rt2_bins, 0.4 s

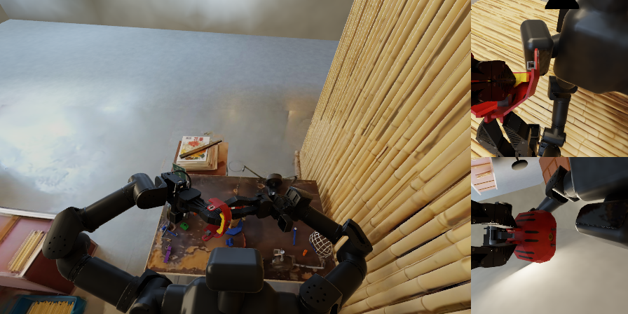R 286 31 540, -31 90 31, 43 -15 89, 29. L 225 47 573, -55 -82 13, 72 -55 -43, 0. Camera -99 -3 1261, 66 1 -75, 5 -100 2

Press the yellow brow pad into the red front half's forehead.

0 128 128 128 128 128 128 255 126 125 128 128 128 128 255
